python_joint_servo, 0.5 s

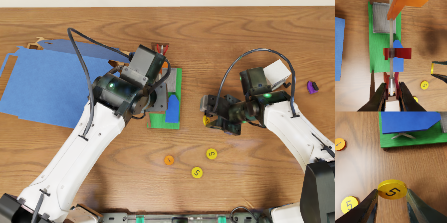R joints 12 95 57 -39 -36 -66, 296 -91 82, 6 60 -80, 99 -14 -4, 33. L joints -30 89 85 -61 2 -28, 318 68 208, 34 -22 -91, -6 -98 21, 16. Camera 53 36 883, 32 0 -95, 0 -100 0
right.servo_j([0.209, 1.652, 0.997, -0.680, -0.620, -1.150])
right.gripper.move(0.033)
left.servo_j([-0.524, 1.551, 1.480, -1.062, 0.036, -0.488])
left.gripper.move(0.016)

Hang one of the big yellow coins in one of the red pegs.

right.servo_j([0.199, 1.705, 0.851, -0.189, -1.085, -0.981])
right.gripper.move(0.027)
left.servo_j([-0.525, 1.560, 1.483, -1.065, 0.028, -0.485])
left.gripper.move(0.011)
